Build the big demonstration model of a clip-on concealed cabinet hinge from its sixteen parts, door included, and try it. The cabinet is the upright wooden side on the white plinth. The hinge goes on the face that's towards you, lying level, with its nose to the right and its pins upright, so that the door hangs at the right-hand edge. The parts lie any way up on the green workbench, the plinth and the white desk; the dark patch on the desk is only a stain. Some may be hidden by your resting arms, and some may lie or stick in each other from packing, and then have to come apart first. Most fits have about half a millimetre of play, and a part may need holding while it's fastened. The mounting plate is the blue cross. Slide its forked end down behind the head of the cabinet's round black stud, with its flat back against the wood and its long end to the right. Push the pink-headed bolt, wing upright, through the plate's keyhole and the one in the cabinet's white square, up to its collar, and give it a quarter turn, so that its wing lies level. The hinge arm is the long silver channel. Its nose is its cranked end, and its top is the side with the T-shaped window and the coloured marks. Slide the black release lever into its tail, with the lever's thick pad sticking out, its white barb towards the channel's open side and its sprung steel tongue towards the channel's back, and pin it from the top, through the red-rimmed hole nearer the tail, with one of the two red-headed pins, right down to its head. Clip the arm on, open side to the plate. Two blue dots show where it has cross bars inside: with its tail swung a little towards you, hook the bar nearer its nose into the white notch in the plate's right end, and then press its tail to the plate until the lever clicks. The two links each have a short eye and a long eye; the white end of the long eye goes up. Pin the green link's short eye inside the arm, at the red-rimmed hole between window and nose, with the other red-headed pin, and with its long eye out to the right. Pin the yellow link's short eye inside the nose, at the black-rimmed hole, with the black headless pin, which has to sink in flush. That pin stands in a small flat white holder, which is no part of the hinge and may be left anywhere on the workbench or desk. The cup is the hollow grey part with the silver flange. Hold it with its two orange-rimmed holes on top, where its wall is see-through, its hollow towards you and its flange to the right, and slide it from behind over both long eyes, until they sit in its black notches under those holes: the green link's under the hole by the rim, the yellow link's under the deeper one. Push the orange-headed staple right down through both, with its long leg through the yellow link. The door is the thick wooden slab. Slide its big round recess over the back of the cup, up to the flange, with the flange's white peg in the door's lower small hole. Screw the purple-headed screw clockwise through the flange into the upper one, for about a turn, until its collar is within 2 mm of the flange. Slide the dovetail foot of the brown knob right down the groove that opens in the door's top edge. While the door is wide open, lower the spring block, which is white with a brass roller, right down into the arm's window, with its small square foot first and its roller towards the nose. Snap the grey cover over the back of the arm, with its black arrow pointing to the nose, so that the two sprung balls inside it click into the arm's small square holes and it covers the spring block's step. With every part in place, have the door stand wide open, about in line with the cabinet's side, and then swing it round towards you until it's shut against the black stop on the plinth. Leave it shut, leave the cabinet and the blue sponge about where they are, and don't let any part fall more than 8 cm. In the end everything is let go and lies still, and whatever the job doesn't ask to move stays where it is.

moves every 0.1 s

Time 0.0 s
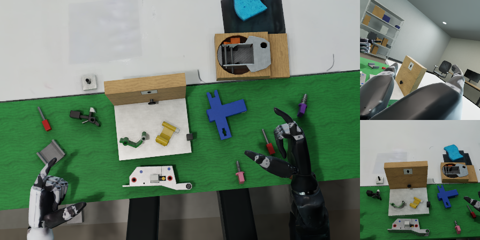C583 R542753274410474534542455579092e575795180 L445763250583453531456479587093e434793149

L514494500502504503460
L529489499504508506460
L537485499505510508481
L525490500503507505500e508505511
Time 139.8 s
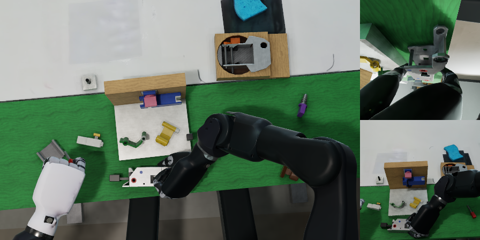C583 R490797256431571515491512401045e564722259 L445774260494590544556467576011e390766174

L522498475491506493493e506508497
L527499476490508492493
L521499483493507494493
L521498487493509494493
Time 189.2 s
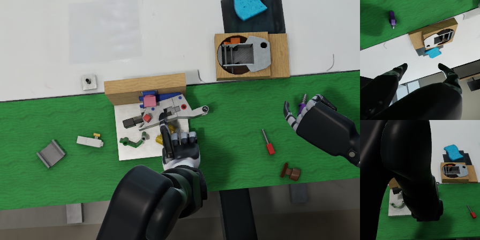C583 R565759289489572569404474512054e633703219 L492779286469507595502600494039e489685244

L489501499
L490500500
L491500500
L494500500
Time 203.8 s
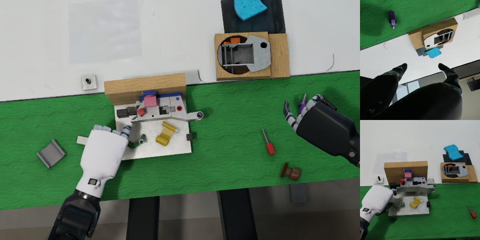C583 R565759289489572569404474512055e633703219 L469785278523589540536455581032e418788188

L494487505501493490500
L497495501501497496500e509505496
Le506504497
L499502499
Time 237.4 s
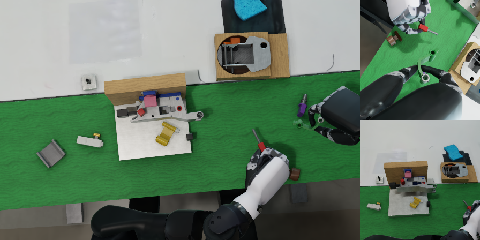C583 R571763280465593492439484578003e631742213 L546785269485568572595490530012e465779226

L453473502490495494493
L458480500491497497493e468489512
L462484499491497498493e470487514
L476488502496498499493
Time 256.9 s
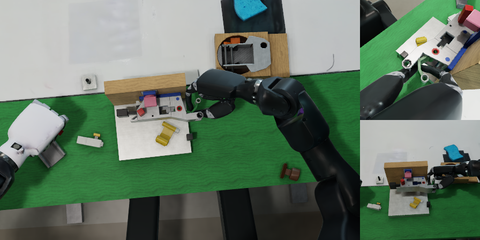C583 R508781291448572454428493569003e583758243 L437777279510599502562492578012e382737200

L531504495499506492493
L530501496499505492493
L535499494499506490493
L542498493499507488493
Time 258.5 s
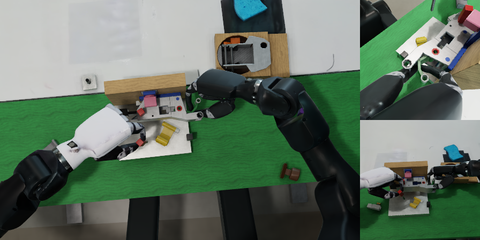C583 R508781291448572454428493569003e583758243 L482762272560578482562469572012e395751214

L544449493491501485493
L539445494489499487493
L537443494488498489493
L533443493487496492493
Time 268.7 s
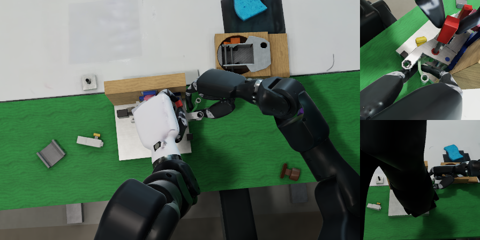C583 R508782291448572454428493569003e583758243 L500762292542585533455488588012e487673239

L499501498495500500493
L498501499497500501493
L497501499499500503493
L497501500501500503493
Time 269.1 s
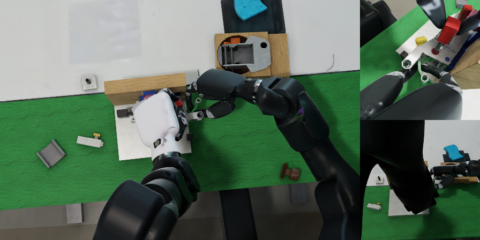C583 R508782291448572454428493569003e583758243 L500762292541586530455490589012e487672238

L497501501502500503493
L497501502503500501493
L497502503504499500493
L498502502503499499493
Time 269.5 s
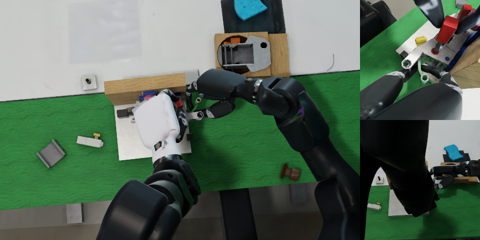C583 R508782291448572454429493570003e583758243 L500762292541585533455487588012e488673238

L499502503502499498493
L500502503500500497493
L502502502499500497493
L502502500498500498493
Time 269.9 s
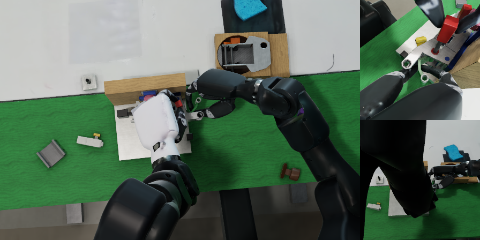C583 R508782291448572454429493570003e583758243 L500762292542584533454488588012e487673239

L502502499497500498493
L500501498496500500493
L499501497496500502493
L499502498499500502493
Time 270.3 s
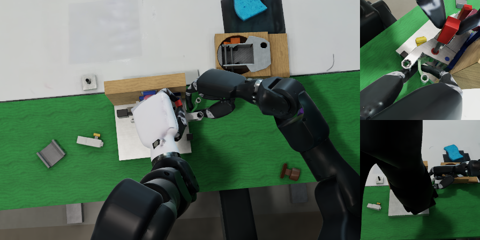C583 R508782291448572454429493570003e583758243 L500762292542585531454491588012e486672239

L499504500502500502493
L499504499
L500504498
L499504499
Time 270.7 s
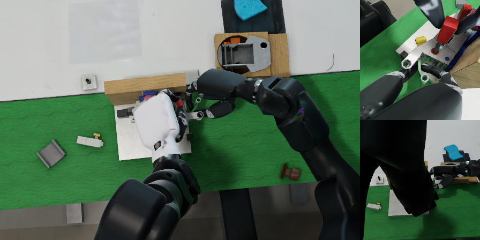C583 R508782291448572454429493570003e583758243 L500762292541585532454489588012e487673238

L499504499
L499504499
L499504499
L499504499
L499504499
L500499499
L501495500
L501492500
L501490501
L502492501
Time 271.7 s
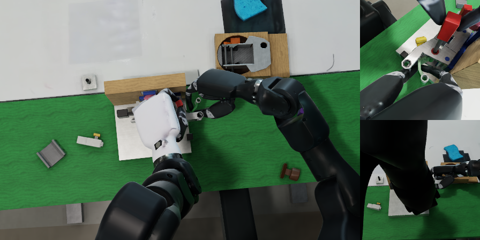C583 R508782291448572454429493570003e583758243 L500760292541586532455489588012e487671237

L501495501
hold
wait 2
L501500499
L502500498
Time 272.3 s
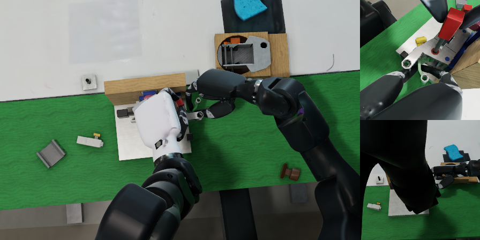C583 R508782291448572454429493570003e583758243 L500759292541586532454489588012e487670237

L502500498
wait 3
L500503500
L499506500
L499506500
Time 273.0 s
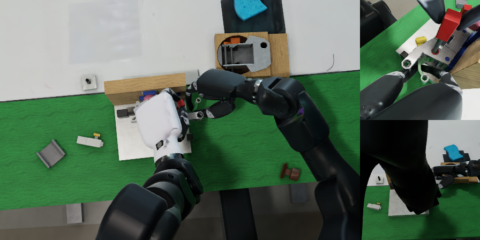C583 R508782291448572454429493570003e583758243 L501760292541585532454489588012e487671237

L499508500
L499509500
L499509500
L500500500500500500493
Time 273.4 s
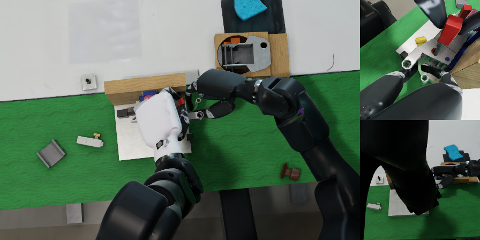C583 R508782291448572454429493570003e583758243 L501760293542584534454488588012e488672238

L500500500
hold
L499502499
L498503499498501502493
L497504499497501504493
L498503499499501504493
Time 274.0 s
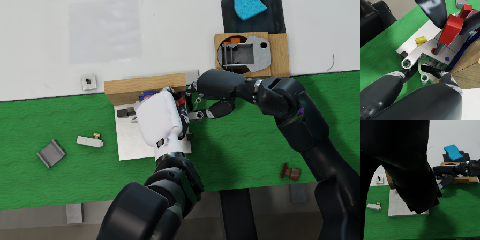C583 R508782291448572454429493570003e583758243 L501760293540586532455488588012e488672238

L498503499501500502493
L499503499502500500493
L499503499502500498493
L499504499500500497493
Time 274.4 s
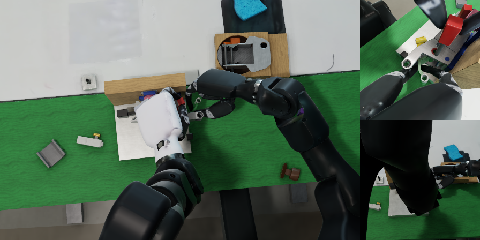C583 R508782291448572454429493570003e583758243 L501760293541585535454486588012e488672238

L499504499499500497493
L500504498498501498493
L500504497496501498493
L500504497495500499493
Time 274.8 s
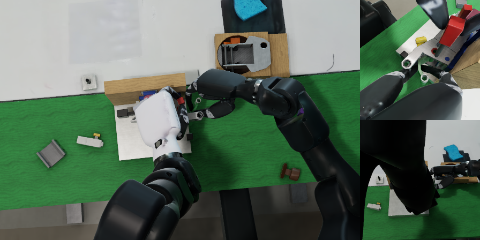C583 R508782291448572454429493570003e583758243 L501760293543584533454489588012e487672238

L499503496495500501493
L499503497497500503493
L498503497497501503493
L498503498499501504493
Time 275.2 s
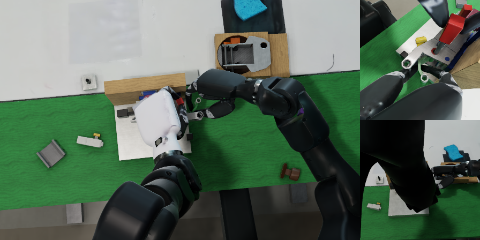C583 R508782291448572454429493570003e583758243 L500760293541586531454490588012e487671238

L498503498500500504493
L500505499501500501493
L500506500502500499493
L499507499
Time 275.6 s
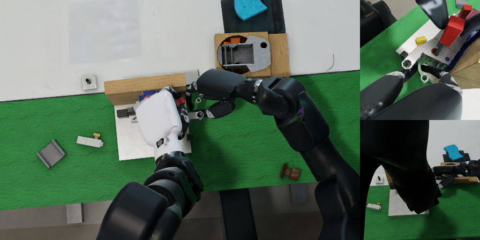C583 R508782291448572454429493570003e583758243 L501760293541585533454488588012e488672238

L499507497
L498506497
L499506497
L499506497
L499506497
L498506497
L499506497
L498504497498501502493
L496502498499500504493
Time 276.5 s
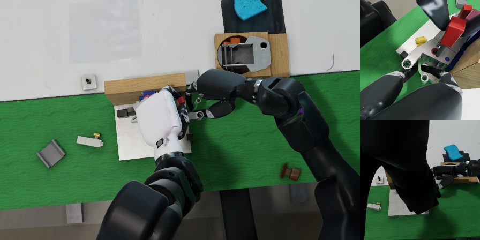C583 R508782291448572454429493570003e583758243 L501760293541585534455487588012e488672238

L497502498500500502493
L498503499501500500493
L499503500501500498493
L501504499500500497493
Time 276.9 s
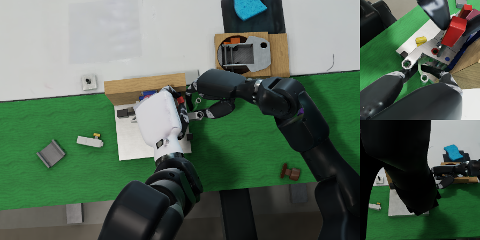C583 R508782291448572454429493570003e583758243 L501760293541584535454486588012e488673238

L501503498498500497493
L501503497497500498493
L501503495496501499493
L501503494495501500493
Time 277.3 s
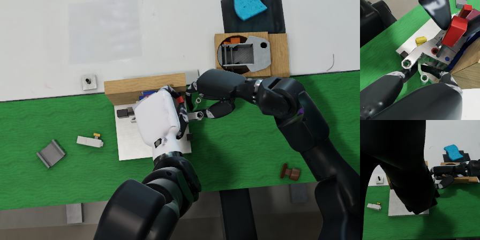C583 R508782291448572454429493570003e583758243 L500760293543584534454488588012e487672238

L500503494495501501493
L499503495496500502493
L497503496498500503493
L496503498499500504493
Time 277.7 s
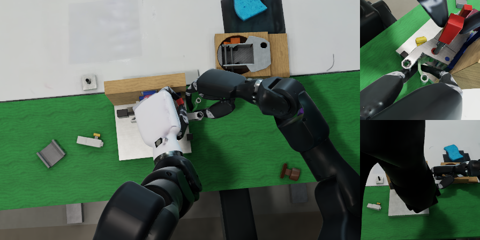C583 R508782291448572454429493570003e583758243 L500760292541586531454490588012e487671238

L496503499500500504493
L496503500502500503493
L497505500501500500493
L499507499499500498493
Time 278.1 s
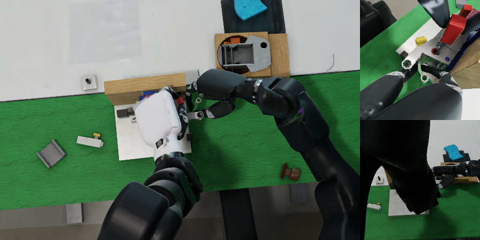C583 R508782291448572454429493570003e583758243 L500760293540585533454487588012e488672238

L499506498
L499506497
L499506497
L499506497
L499506497
L499506497
L499506497
L499506497
L498500495
L496494492
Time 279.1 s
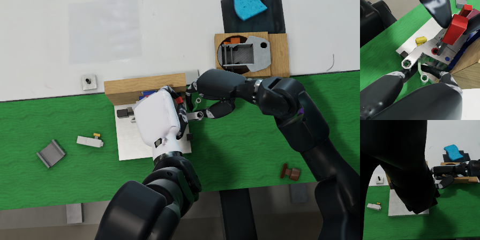C583 R508782291448572454429493570003e583758243 L500760293541585533454488588012e487672238

L496495493
L498496497
L500498500
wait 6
L501499500
L502499500
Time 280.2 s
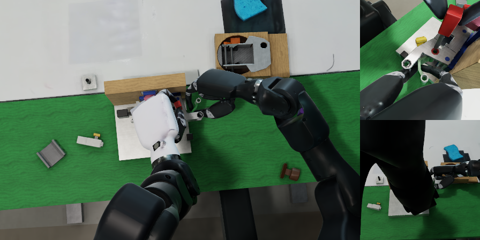C583 R508782291448572454429493570003e583758243 L499760291540586531455489589012e487670237

hold
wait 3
L500503500
L499506500
L499506500
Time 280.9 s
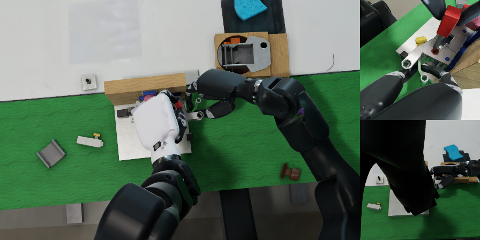C583 R508782291448572454429493570003e583758243 L500760291541586531455490589012e487671237

L499508500
L499509500
L500500500
L500500500
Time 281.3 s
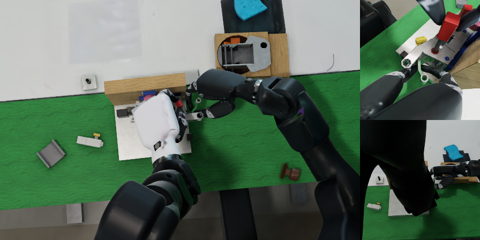C583 R508782291448572454429493570003e583758243 L500761291541585532454489588012e487672238

hold
hold
L499504500501500500493
L498507500
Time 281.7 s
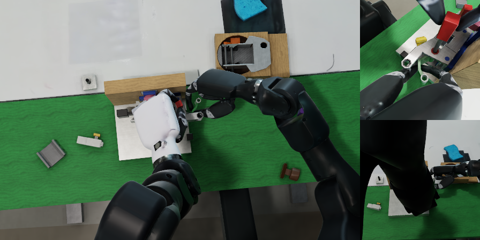C583 R508782291448572454429493570003e583758243 L500761291541585532454489588012e487672238

L499507500
L499508499
L498509499
L500500500
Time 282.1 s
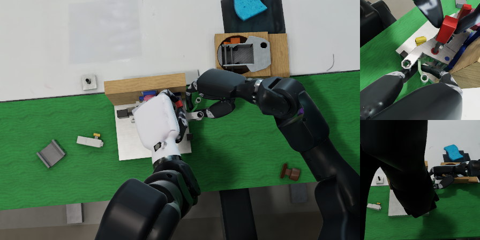C583 R508782291448572454429493570003e583758243 L500762292542585533454488588012e487673239

L500500500500500500493
hold
hold
hold
L499504501
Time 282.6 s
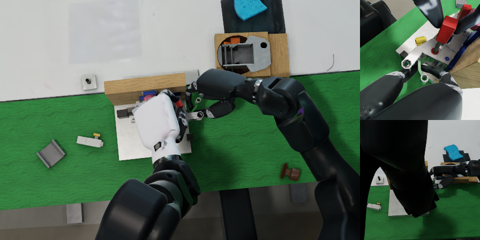C583 R508782291448572454429493570003e583758243 L500762292542585533454488588012e487673239

L499507501
L500500500
L500500500
L500500500
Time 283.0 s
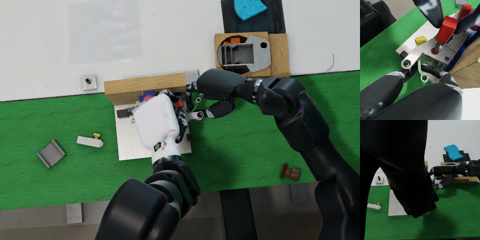C583 R508782291448572454429493570003e583758243 L500762292542585533454488588012e487673239

hold
L498501500500500499493
L497503500500500498493
L497504501498500497493
L497505502495500498493
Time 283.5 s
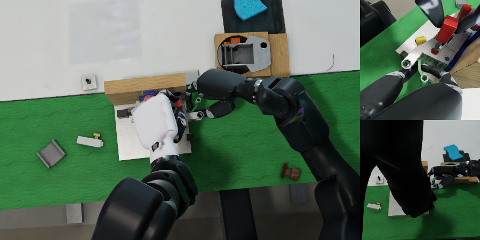C583 R508782291448572454429493570003e583758243 L499762292544584532454490588012e486673239

L499504502495500502493
L500500500500500500493
L500500500500500500493
hold
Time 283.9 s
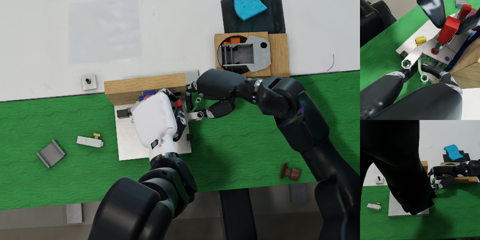C583 R508782291448572454429493570003e583758243 L500762292544584531454492589012e485672239

hold
L499502499501500502493
L499504499502500504493
L499504499501500504493
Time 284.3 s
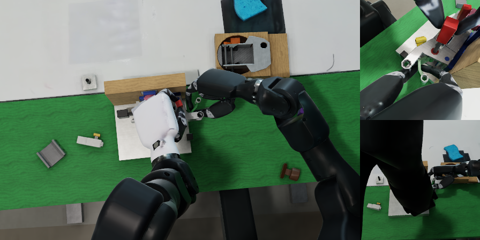C583 R508782291448572454429493570003e583758243 L500762292542585532455489589012e486673239

L499504499
L498503500
L498503500
L497503500
L497503500
L498503500
L498503500
R501500501 L498503500
R502500501 L497503500
R501500499 L497503500
R500501498 L497503500
R499500498 L498503500
R498499499 L497503500
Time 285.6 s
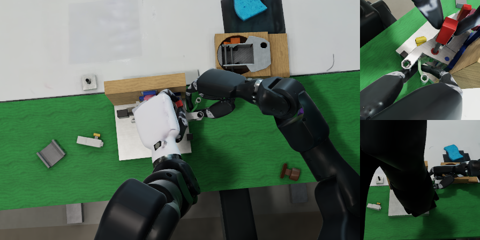C583 R508782291448572454429493570003e583758243 L500762292541585532455488589012e487673239

R497499500 L498503500
R496499501 L498503500
R498500502 L498503500
R499500503 L497503500
R501501502 L497503500
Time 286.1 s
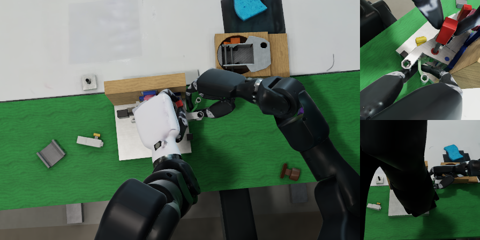C583 R508782291448572454428493569003e583758243 L500762292541585532455488589012e487673239

R502500502 L497503500
R502501501 L497503500
R503501499 L497503500
R501500498 L498503500
R500500497 L498503500
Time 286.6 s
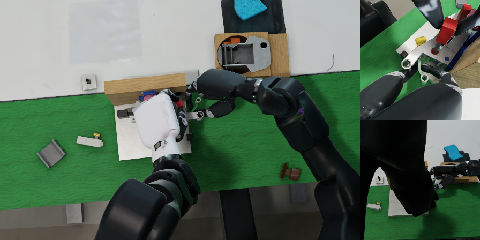C583 R508782291448572454429493570003e583758243 L500762292541585532455488589012e487673239

R498500498 L497503500
R497500498 L497503500
R498499500 L498503500
R500499501 L498503499
L497503500
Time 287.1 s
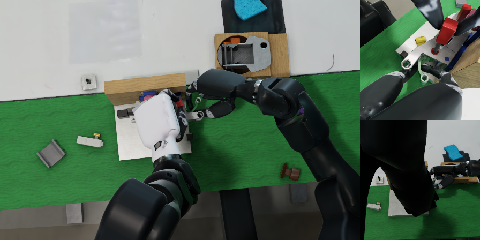C583 R508782291448572454429493570003e583758243 L500762292541585532455488589012e487673239

L497503500
L498503499
L497502499
L497503500
L498503500
L497502500
L497503499
L497503500499499498493
L496503500498499496493
L497503501495500499493
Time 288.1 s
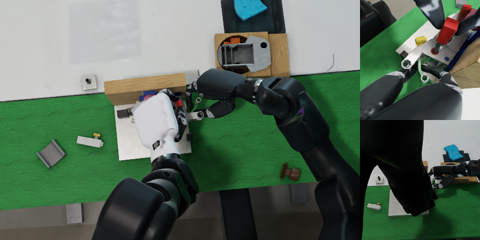C583 R508782291448572454429493570003e583758243 L500762292543585531454491588012e486673239

L499504502493500503493
L500504500498500507493
L501504498503500508493
L500505496507500505493
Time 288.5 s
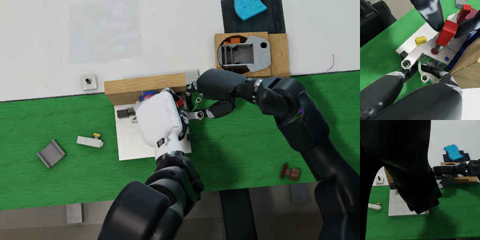C583 R508782291448572454429493570003e583758243 L501762292538587531455488589012e488673238

L498506495508500501493
L495508496504500495493
L494508498500500492493
L494508501495500493493
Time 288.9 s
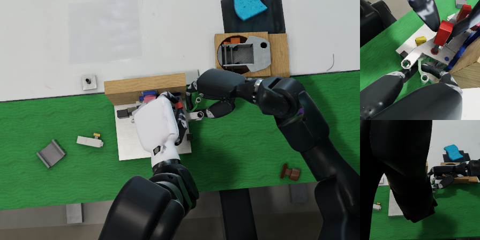C583 R508781291448572454429493570003e583758243 L500764291543583536455486588012e488676240

L496505503491500496493
L498503502492500501493
L500503501495499506493
L499503499500499506493
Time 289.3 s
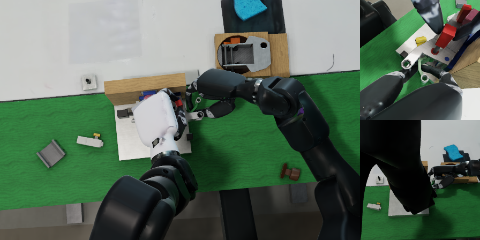C583 R508781291448572454429493570003e583758243 L500764292543585530455492589012e486674240

L499503498503500503493e504507502
L498504498e499507504
L498504498
L498503499
